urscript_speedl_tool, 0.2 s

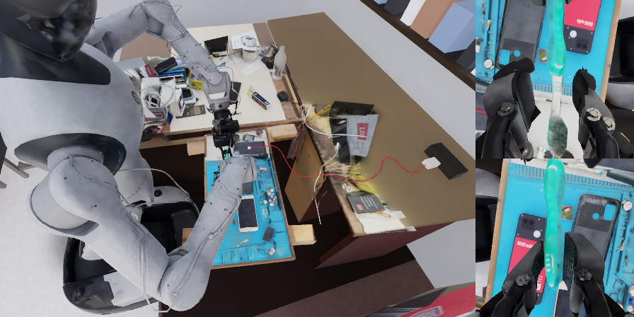R -30 792 508, -14 79 60, 97 0 23, 17. L -46 774 590, 14 78 -61, -97 0 -23, 32. Camera 927, 0 83 56, 100 0 0

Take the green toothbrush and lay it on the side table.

speedl(in_tool([0.000, 0.000, 0.000, 0.00, 0.00, 0.00]), a=5) # right
rq_move(255) # right
speedl(in_tool([-0.004, -0.003, 0.010, 0.00, 0.00, 0.00]), a=5) # left
rq_move(188) # left
